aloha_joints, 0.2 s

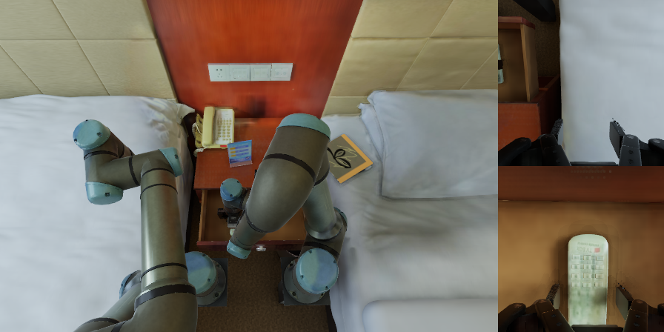R joints -24 -113 -146 -11 90 66, 264 74 -85, 0 0 -100, 0 100 0, 67. L joints 106 -113 126 -112 -94 16, 311 388 231, 17 -1 -99, 0 100 -1, 56. Camera -129 26 1039, 51 -1 -86, -1 -100 0
[1.847, -1.980, 2.195, -1.957, -1.633, 0.283, 0.64, -0.422, -1.965, -2.555, -0.198, 1.563, 1.158, 0.77]

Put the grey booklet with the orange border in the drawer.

[1.847, -1.980, 2.195, -1.957, -1.633, 0.283, 0.64, -0.427, -1.784, -2.544, -0.392, 1.561, 1.153, 0.77]
